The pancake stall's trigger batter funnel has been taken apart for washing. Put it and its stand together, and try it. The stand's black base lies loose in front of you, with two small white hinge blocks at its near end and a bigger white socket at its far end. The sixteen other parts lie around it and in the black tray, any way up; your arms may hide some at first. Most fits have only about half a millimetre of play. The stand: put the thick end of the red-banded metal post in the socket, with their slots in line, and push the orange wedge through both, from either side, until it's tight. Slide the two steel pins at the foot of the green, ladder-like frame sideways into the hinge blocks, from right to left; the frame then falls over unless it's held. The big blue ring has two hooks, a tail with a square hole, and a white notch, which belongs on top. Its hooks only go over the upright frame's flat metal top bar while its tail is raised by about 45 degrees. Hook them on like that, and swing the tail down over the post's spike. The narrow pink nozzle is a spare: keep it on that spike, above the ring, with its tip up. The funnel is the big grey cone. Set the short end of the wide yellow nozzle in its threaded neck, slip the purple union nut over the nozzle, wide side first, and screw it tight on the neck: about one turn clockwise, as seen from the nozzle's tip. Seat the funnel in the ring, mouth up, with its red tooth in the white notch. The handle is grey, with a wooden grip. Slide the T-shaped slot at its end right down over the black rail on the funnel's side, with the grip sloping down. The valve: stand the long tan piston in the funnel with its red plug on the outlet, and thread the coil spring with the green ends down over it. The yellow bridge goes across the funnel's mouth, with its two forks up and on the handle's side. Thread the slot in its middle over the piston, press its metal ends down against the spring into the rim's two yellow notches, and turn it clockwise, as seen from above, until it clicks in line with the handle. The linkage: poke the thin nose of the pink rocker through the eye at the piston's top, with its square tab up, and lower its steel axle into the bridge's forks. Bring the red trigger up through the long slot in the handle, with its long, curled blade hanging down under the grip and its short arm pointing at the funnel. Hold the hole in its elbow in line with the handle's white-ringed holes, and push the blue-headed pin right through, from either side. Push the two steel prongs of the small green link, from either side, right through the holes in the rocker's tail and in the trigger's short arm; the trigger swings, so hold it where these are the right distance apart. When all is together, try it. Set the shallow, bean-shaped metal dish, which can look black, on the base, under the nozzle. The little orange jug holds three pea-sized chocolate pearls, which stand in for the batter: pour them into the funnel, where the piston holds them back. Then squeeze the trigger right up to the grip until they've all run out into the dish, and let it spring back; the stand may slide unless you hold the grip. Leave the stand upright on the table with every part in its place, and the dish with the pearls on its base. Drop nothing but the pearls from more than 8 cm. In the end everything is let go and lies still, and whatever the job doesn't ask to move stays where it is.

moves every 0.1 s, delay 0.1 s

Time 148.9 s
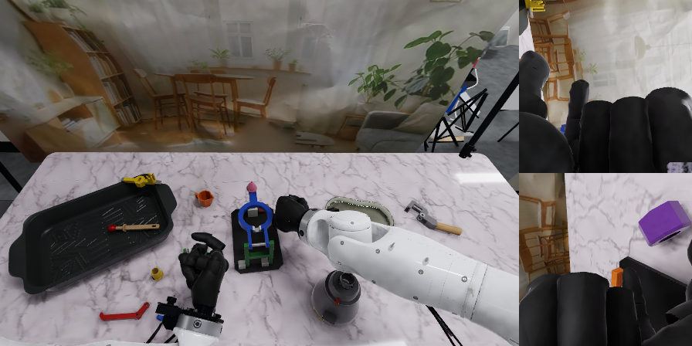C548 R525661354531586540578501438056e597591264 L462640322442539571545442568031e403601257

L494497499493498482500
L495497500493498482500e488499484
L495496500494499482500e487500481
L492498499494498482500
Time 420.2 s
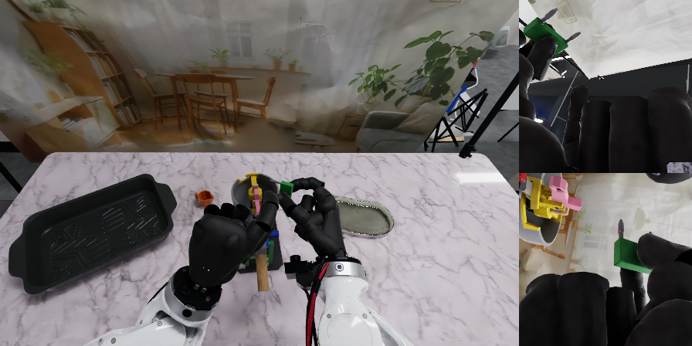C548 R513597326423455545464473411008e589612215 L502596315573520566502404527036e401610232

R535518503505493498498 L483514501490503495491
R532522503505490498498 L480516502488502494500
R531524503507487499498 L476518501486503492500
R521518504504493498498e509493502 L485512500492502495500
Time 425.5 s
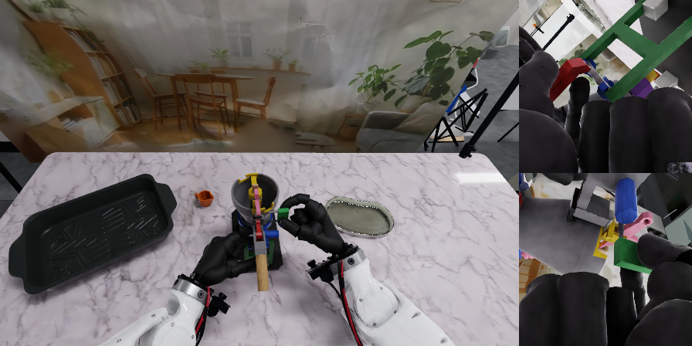C548 R513620329413452491510501401008e585615229 L501645322599501510490510599018e408614227

L502496500
L501497500501500500486
L500498500501500500487
hold
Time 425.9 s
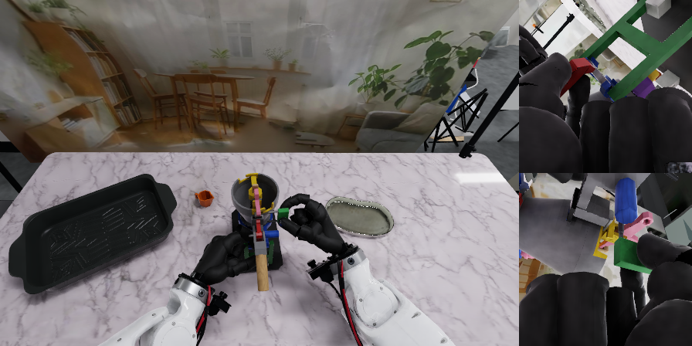C548 R513620329413452491510501401008e585615229 L501644322599502510490510599008e408614227

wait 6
R498501500 L500499498496500500497
R496502500501501501498 L500499496493500499497
R495503501 L500499495492500499497
R495503501 L500500496492500499497
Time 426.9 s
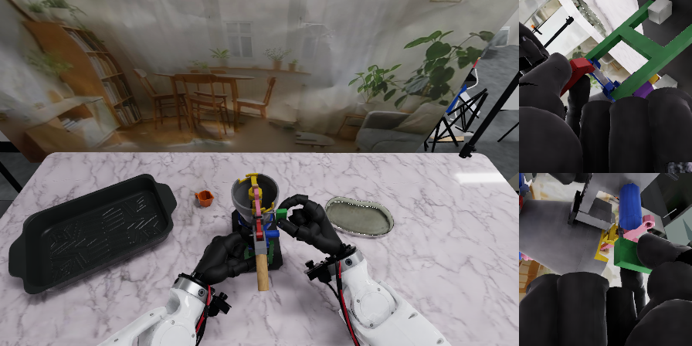C548 R511621329413451491509501400008e583616230 L501644321599502510490517598008e407614226

R497501500 L500499496492500499497
L500499496492500499497
L500499495492500499497
L500499495492500500497
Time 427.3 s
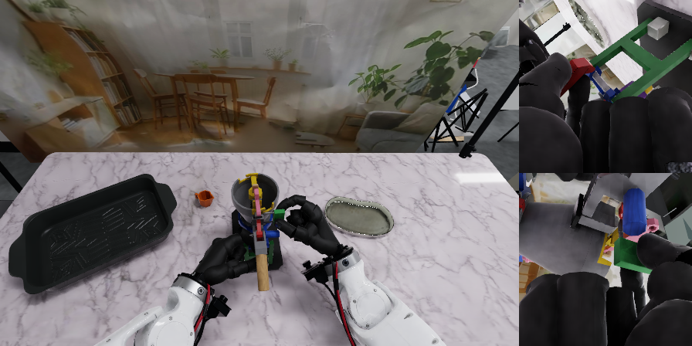C548 R511622330413451492509501400008e582616230 L502643319600501510490528595008e406613225

L500499497495500500497
hold
hold
hold
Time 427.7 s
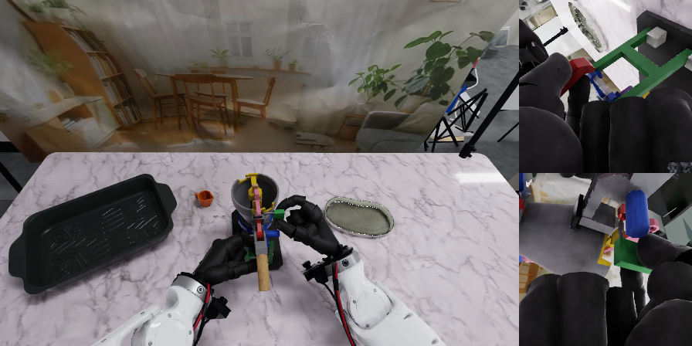C548 R511622329413451492509501400008e583616230 L502643318600502510490532594008e405612225

R500499501498500499498 L499500499497500500497
R499498501496499497498 L499500498496500500497
R500498500497499498498 L500499498496500499497
L500500498495500499497
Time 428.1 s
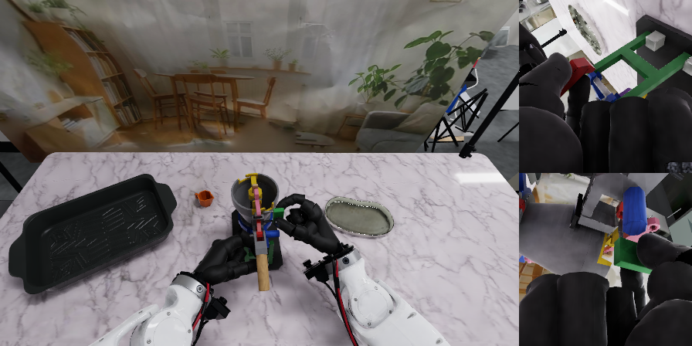C548 R510621330412452492510498400008e584616229 L502643318600501510491537593008e405612225

hold
hold
hold
hold
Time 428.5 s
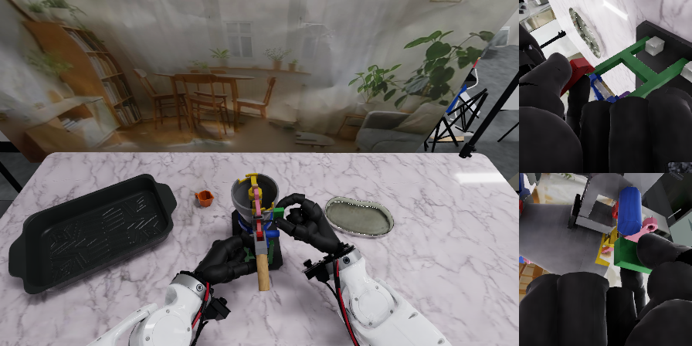C548 R510621330412453493510497401008e584616229 L502643318600501510491539592008e405612224

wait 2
R497501499
R495501499501499501498
R493500499
R493500500
R493500500
R492500500
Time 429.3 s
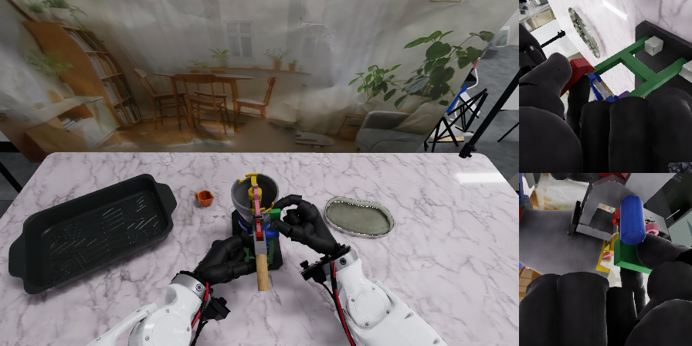C548 R508621329413452492510498401008e583616230 L502643318600501510491539592008e404612224

R492500499
R492500499
R491500499
R491500499
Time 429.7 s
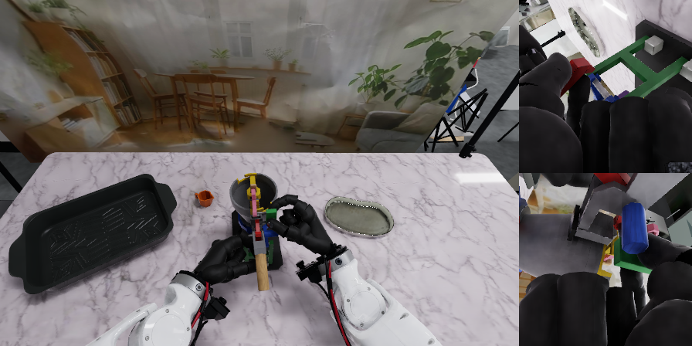C548 R506621329413452492510499401008e581617230 L502643318600501510490539592008e404612224

R491501499
R490501499
R492501499
R500500500
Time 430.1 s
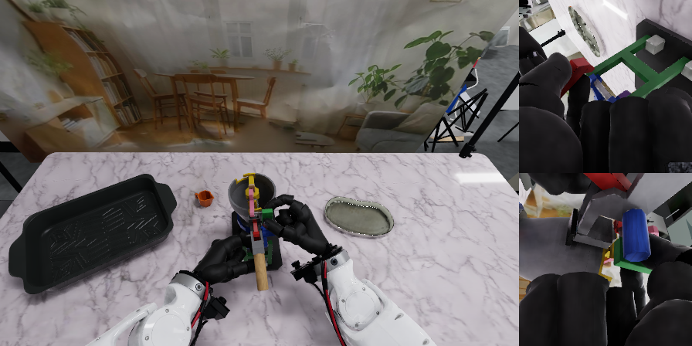C548 R504621329413452492510499401008e581617230 L502643318600501510490539592008e404612224

R500500500
hold
hold
hold
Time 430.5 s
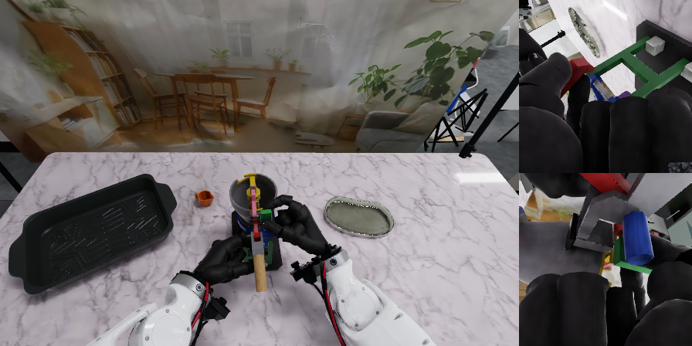C548 R504621329413452491511498401008e581617229 L502643318600501510491539592008e404612224

R499500500499502498498 L500501501502500500497
R499499500498503496498 L499501502504500501497
R500498500498504495498 L500501501503500501497
R502498500499504495498
R502499500499503498498
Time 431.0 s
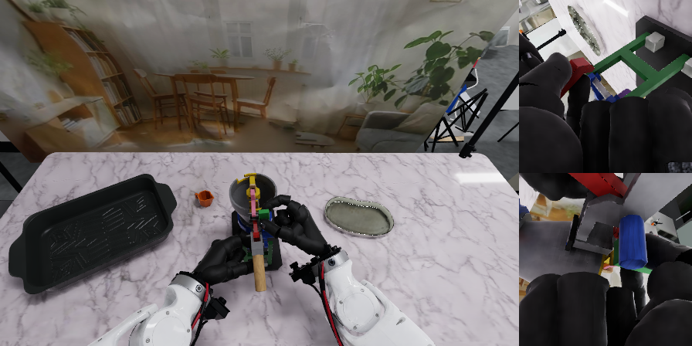C548 R503621329410458497506495400008e582617227 L501643318600502510490536593008e405612224

R502499500
hold
hold
hold
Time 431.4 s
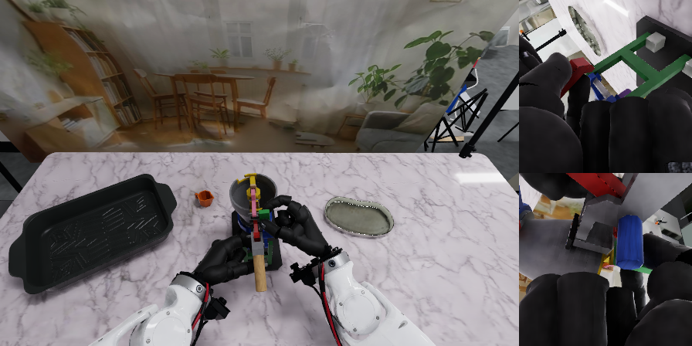C548 R503621329409458498505495400008e582617226 L502643318600502510490536593008e405612224

hold
R499500501
R498500501
R497500500
R495501500
R494501500
R494501500
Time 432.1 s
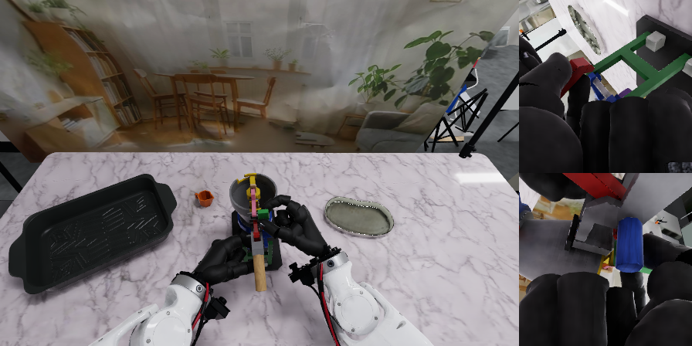C548 R502621329409458498504495400008e581617226 L501643318600502510490536593008e405612224

R497501500
R498501500
R498501500
R498501500
R498501499
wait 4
R499500500500500500514
R499500500500500500510
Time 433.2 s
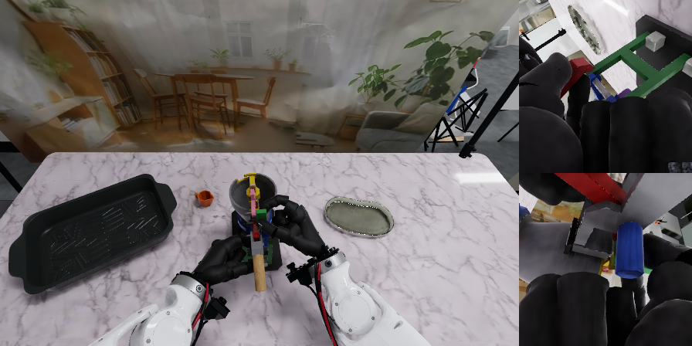C548 R502621329409458498504495400008e581617227 L501643318599502510490536593007e405612224

R499500500500500500505
hold
hold
hold
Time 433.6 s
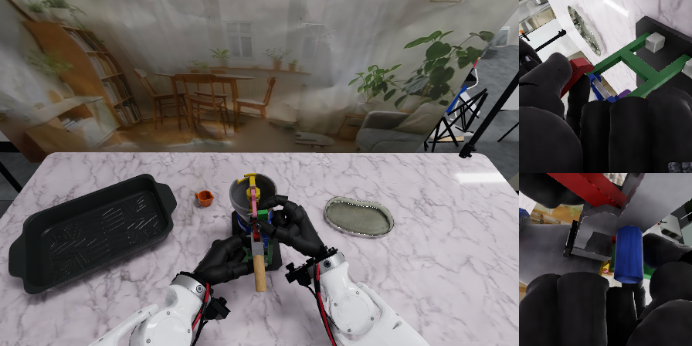C548 R501621329409458498504495400011e581617226 L502643318600502509490536593007e405612224

R501501500
R501502499
R502500500
R502498500
R505496500
R508494501
R514493501500500500506
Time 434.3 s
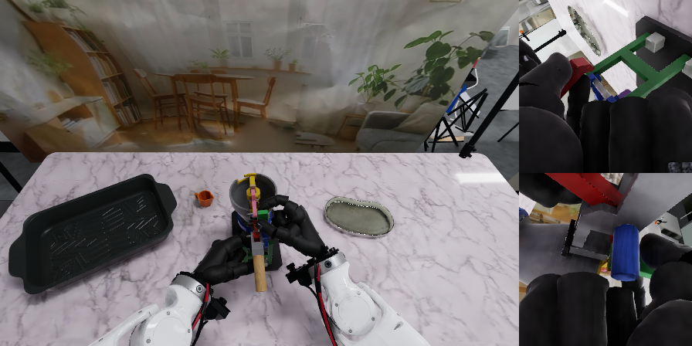C548 R502620329409458498504495400011e582617226 L502643318600502510490536593007e405612224

R518492501500500500506
R520493501500500500508
R518494501501500500506
R515496501
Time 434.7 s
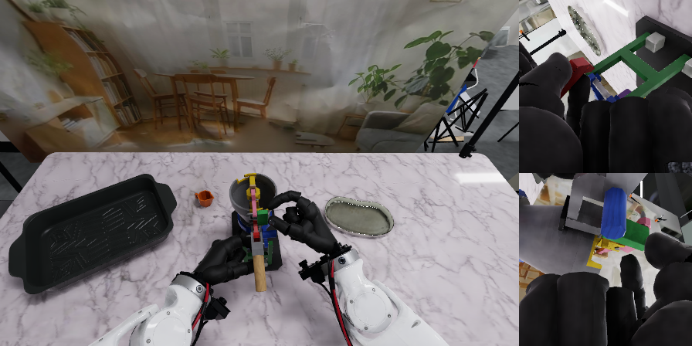C548 R509618329410457498505495400018e586615225 L502643318600502510490536593007e405612224

R511497501
R509497501
R509497500
R509498500
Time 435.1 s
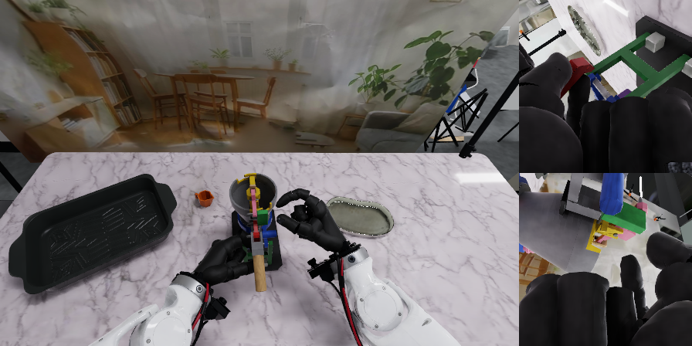C548 R512617329410457498504495400019e588614225 L502643318600502510490536593007e405612224

R509498500
R509498501
R508498501
R505499500
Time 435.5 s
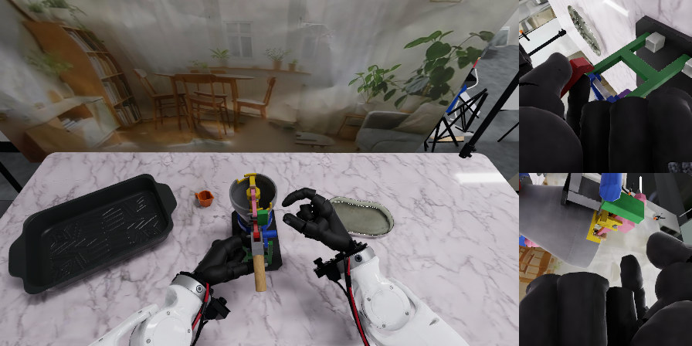C548 R515616330410457498505495400019e589613225 L502643318600502510490536593007e405612224

R503499500
R502499500
R502499500
R502499500
R502499500
hold
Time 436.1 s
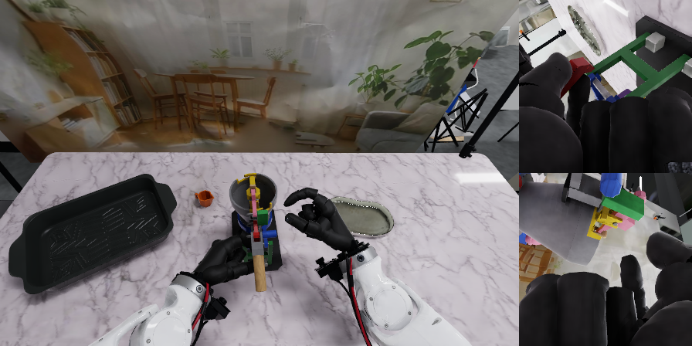C548 R516616330410458498504495400019e590612225 L502643318600502510490536593007e405612224

hold
hold
L500500500500500500514
L500500500500500500510
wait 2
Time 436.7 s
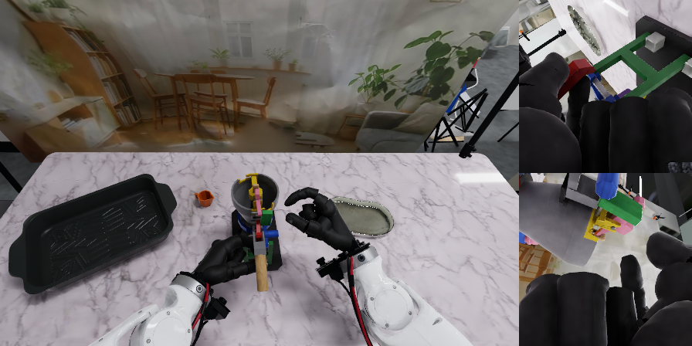C548 R516616330410457498504495400019e590612225 L502643318600502510490536593011e405612224

hold
hold
L500501500500500500511
L499502499500500500511
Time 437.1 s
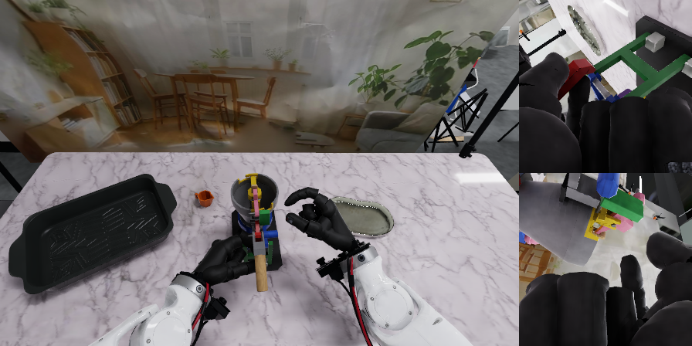C548 R516616330410457498504495400019e590612225 L502643318600502510490536593015e405612224

L498503499500500500506
L497504498
L486503498
L477501497
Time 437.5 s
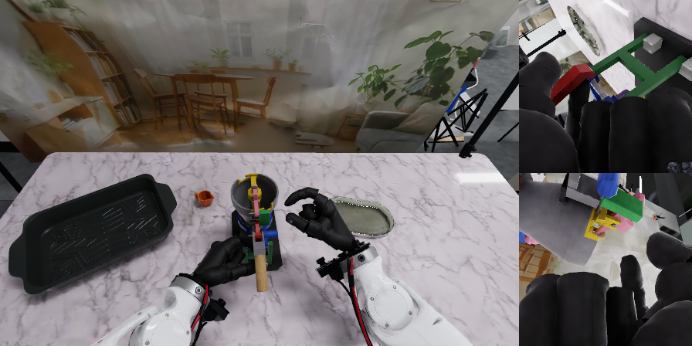C548 R516616330410457498504495400019e590612225 L500645317600502509491536593019e403611224

L476500499
L488499499
L490499499
L489498498
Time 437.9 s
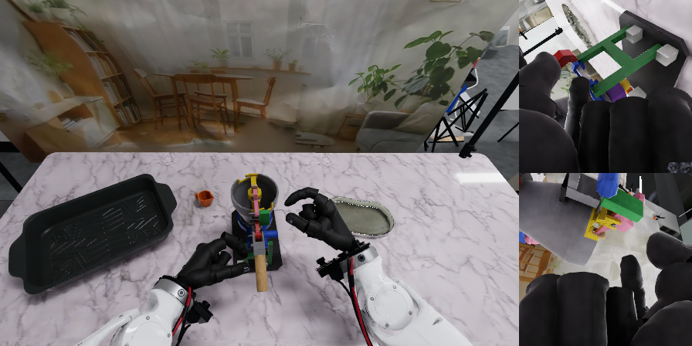C548 R516616330410457498504495400019e590612225 L493644317599502510490536593019e399608222

L488499499
L491499499
L493499499
L493499499
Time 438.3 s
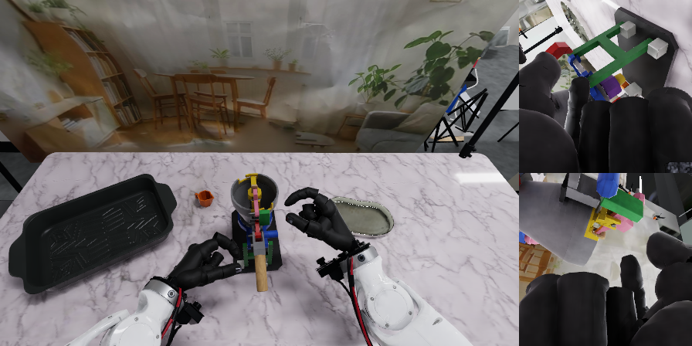C548 R516616330410457498504495400019e590612225 L488644316599502510490536593019e396606221

L493499499
L493499500
L496499500
hold
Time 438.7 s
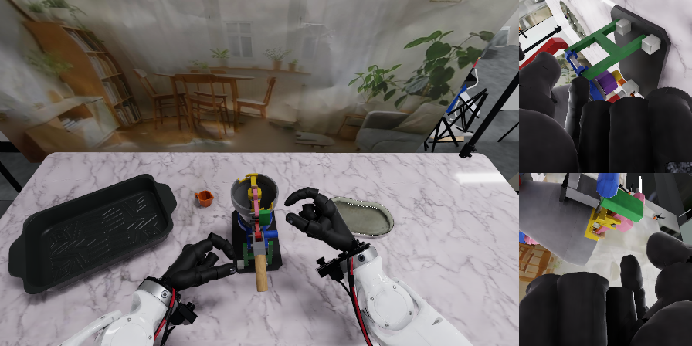C548 R516616330410457498504495400019e590612225 L486644316599502510490536593019e395605221

hold
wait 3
R509506502503499492500
R517511504506497485500
R523514508507497483500
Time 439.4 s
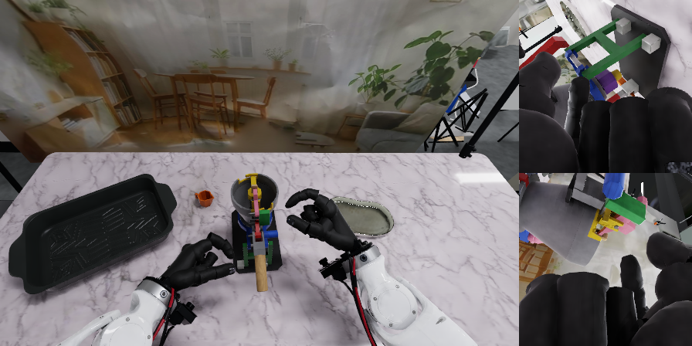C548 R519618330406467494507499400019e593611226 L486644316600502510490536593019e395605221

R522514508507497483500
R522514507507498482500
R522513507507498483500
R522513507507497483500
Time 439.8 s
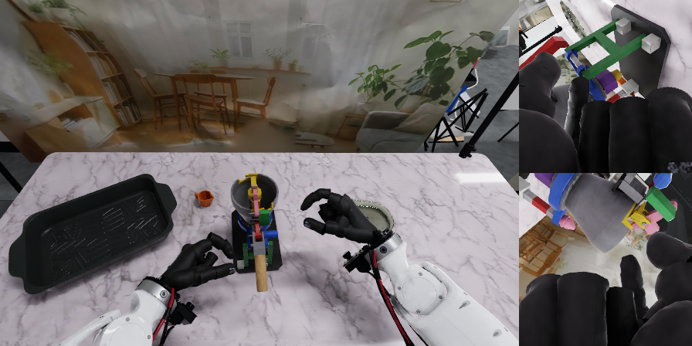C548 R527624332401492487512507401019e599606230 L486644316600502510490536593019e395605221

R523514508507497483500
R523513508507498483500
R522514508507498483500
R522513507507497483500
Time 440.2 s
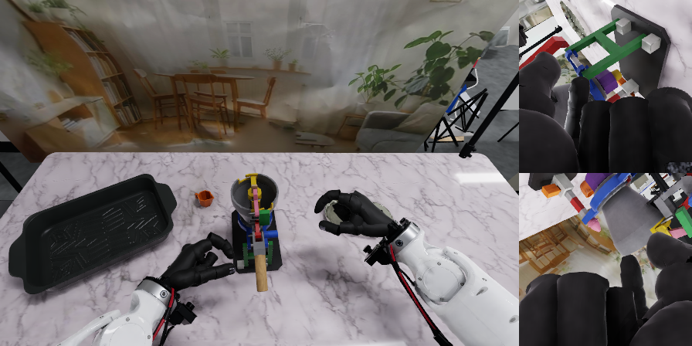C548 R536630334403519483520513403019e602602233 L486644316600502510490536593019e395605221

R523512508507498483500
R523512508507498483500e504495505
R522512507507497484500
R522512508507498484500
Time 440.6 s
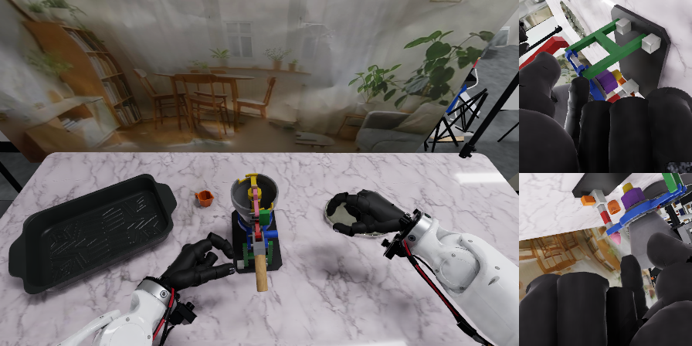C548 R544636336412544481528517406019e605599235 L486644316600502510490536593019e395605221

R522511508507498483500
R522511507507497483500
R522511507508497484500
R522512507507498484500
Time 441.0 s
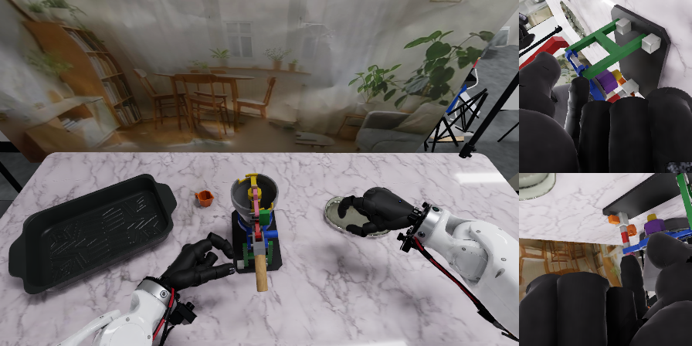C548 R553641338427566484537519409019e607596238 L486644316600502510490536593019e395605221

R521512507507498483500e508488506
R521512507507497483500e508487506
R520513505507497483500
R520514506507497484500
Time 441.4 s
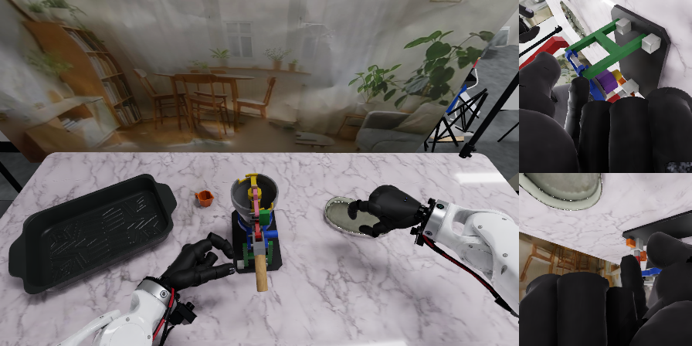C548 R562647341446584489546518413019e609593239 L486644316600502510490536593019e395605221

R520513506507497484500
R520513506507497483500
R520513506507497483500
R519512506507497484500
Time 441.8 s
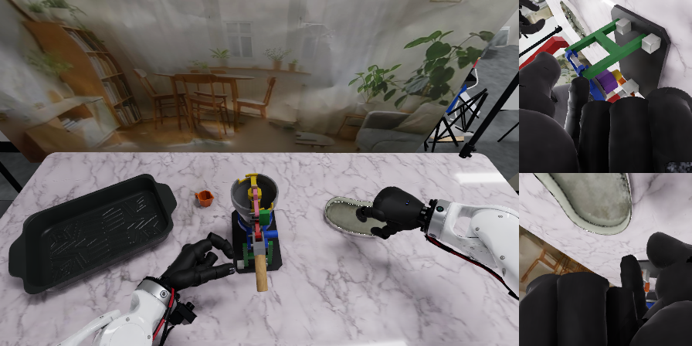C548 R570652343469595496554514417019e611590240 L486644316600502510490536593019e395605221

R519512505507497484500
R519512505507496483500
R518512505507496484500
R509507503504498491500
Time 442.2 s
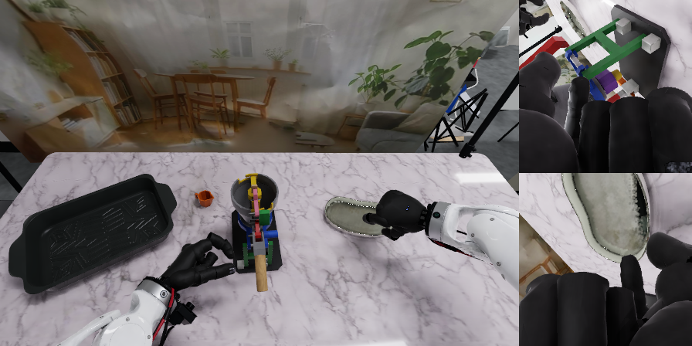C548 R579658345493600505561508421019e612589240 L486644316600502510490536593020e395605221

R508507502503498492500
R511508504505498489500
R511508503505498490500
R506505501502499495500
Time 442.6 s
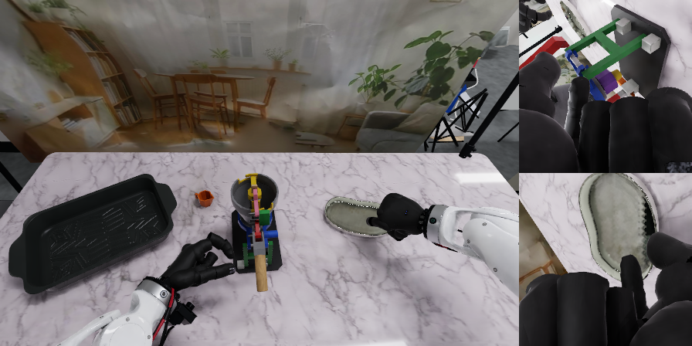C548 R583660346506599511563505423019e612588241 L486644316600502510490536593020e395605221

R505504501502499496500
R506504502502499494500
R506505501502499494500
R506504502502499495500
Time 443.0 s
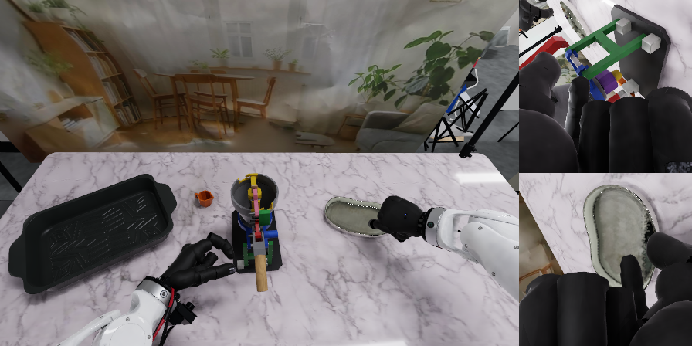C548 R585662347513598514564502424019e612588240 L486644316600502510490536593020e395605221

R506504502502499495500
R506504502503499495500
R505504501502499496500
R502503500
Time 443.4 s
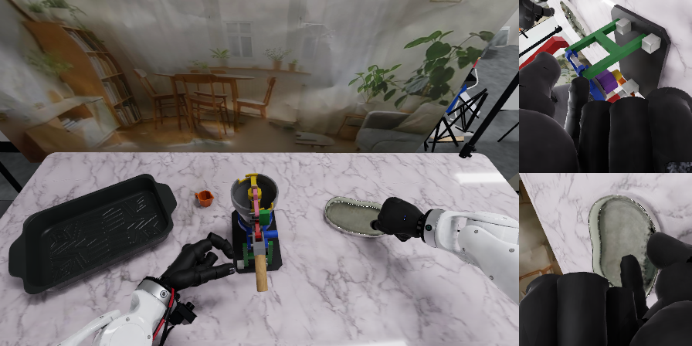C548 R587663347519597517566500425019e612588241 L486644316600502510490536593020e395605221

hold
hold
hold
hold
hold
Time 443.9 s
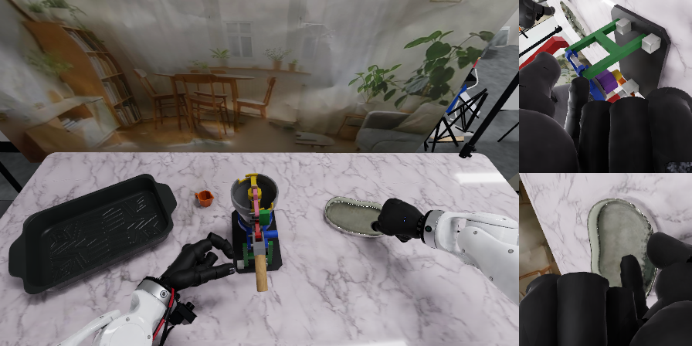C548 R587664347520597517566500425019e612588241 L486644316600502510490536593020e395605221

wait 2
R503509505
R507519509500498501500
R507515506
R508512506
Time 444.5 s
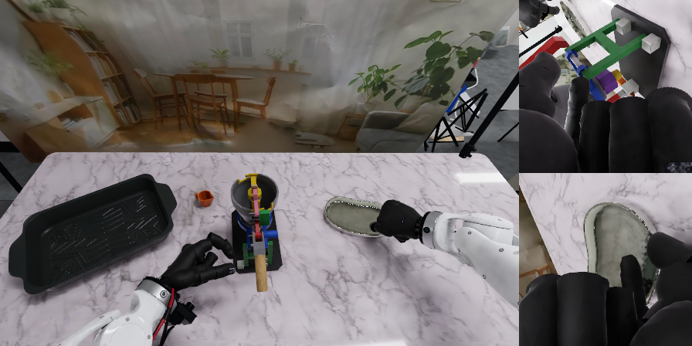C548 R589669349519597517567500426019e609590244 L486644316600502510490536593020e395605221

R507512507
R504512505499500500500
R505510504
R505508504
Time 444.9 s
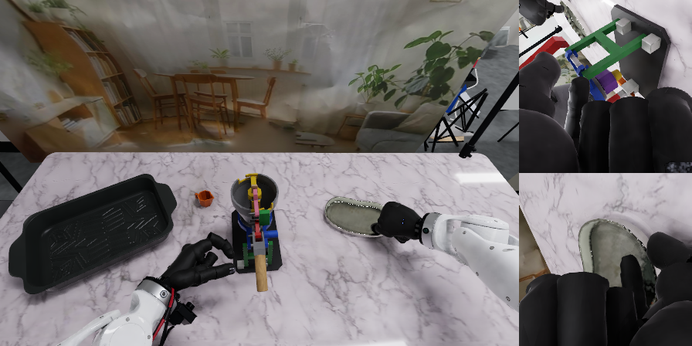C548 R591673352519597517567500426019e606592248 L486644316600502510490536593020e395605221

R505508503
R503505502
R502504502
R502505502
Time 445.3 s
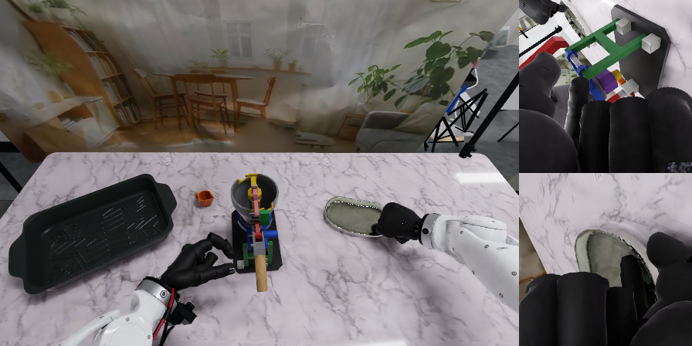C548 R592675353519597517567500426019e605593250 L486644316600502510490536593020e395605221

R500505500500500500491
R498506498500500500491
R498506497500500500495
R499504497
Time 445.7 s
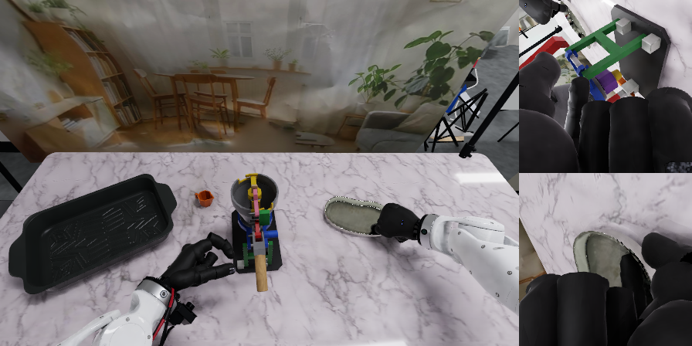C548 R592676353519597518567501426011e604594250 L486644316600502510490536593020e395605221

R500504496499500500492
R500503497499500499494
R500503498
R500502498
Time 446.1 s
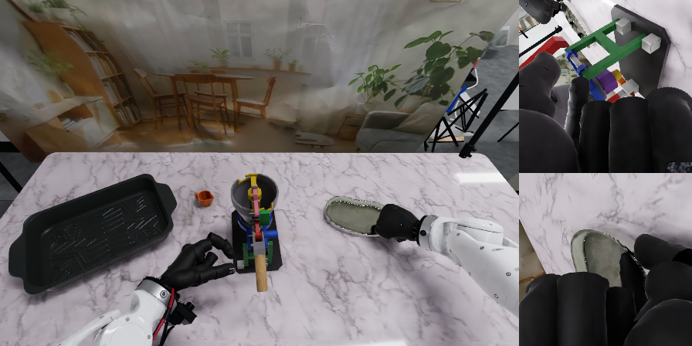C548 R592677353519597518567501426004e604594250 L486644316600502510490536593020e395605221

R500502497
R500502498
R501502498
R501502498
